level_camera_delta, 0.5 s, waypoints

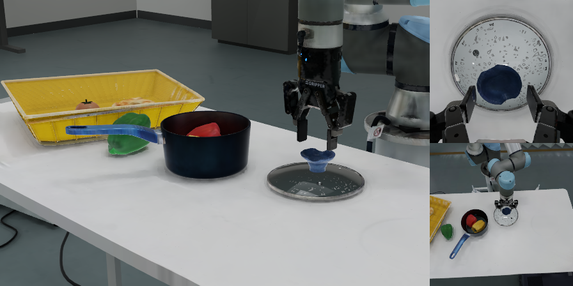R 174 398 1176, 0 100 0, -67 0 74, 64. Camera 479, 0 32 95, 100 1 0

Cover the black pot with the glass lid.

R500536501500500500522
